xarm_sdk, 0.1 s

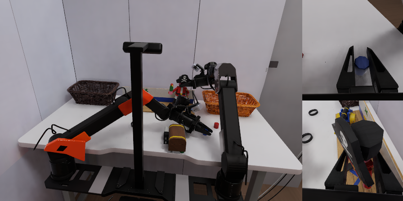R 496 -148 160, 19 94 -29, 97 -22 -8, 37. L 208 -278 37, -35 -90 -27, -94 34 8, 20. Camera -556 -117 520, 90 13 -41, 14 -99 1
right.set_servo_cartesian([495.8, -147.7, 160.3, -165.4, -72.5, 63.6])
right.set_gripper_position(332)
left.set_servo_cartesian([207.5, -277.6, 37.2, 162.8, -73.6, -93.2])
left.set_gripper_position(186)

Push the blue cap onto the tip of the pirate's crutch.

right.set_servo_cartesian([495.8, -147.7, 160.2, -165.4, -72.5, 63.5])
right.set_gripper_position(0)
left.set_servo_cartesian([207.4, -278.4, 39.5, 164.4, -73.9, -94.8])
left.set_gripper_position(0)
